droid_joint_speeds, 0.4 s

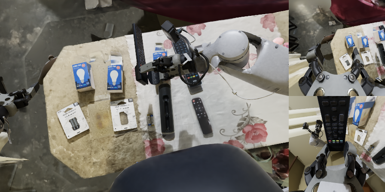R joints 13 -36 -14 -102 78 12 36, 423 -26 220, 9 91 -40, -11 -39 -91, 52. L joints 82 -40 -109 -124 25 7 -70, 455 333 230, 75 -25 -61, -24 -96 10, 89. Camera 196 25 898, 23 -5 -97, -19 -98 0

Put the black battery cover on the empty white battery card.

[-0.36, 0.16, 0.20, -0.06, 0.04, -0.43, 0.07, 0.91, -0.59, 0.34, 0.48, 0.02, -0.55, 0.55, -0.23, 0.45]
